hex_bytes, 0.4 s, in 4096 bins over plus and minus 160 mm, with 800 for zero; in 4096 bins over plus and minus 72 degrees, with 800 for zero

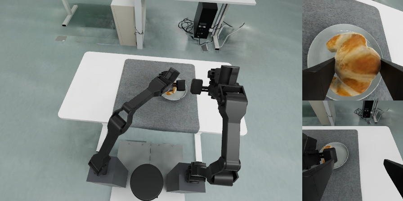R 276 567 429, 7 64 76, 100 0 -9, 85. L 143 774 570, 36 73 58, 93 -33 -16, 64. Camera 857, 2 86 51, 100 -2 0

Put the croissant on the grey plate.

80080080080080080002182E7F3885800800800460
